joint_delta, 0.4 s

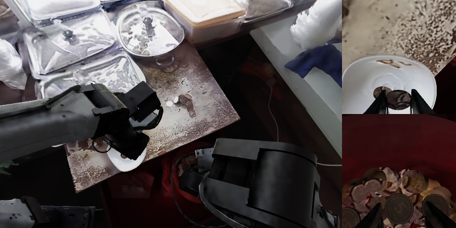R joints 68 132 24 39 33 52, 182 -102 -124, 62 9 -78, 17 -99 2, 41. L joints -45 96 57 -51 1 -15, 193 114 44, -1 -1 -100, -51 -86 1, 24. Camera 56 -2 566, 42 1 -91, 2 -100 -1

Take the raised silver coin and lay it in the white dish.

R500501500511498497499 L501510489510494502495
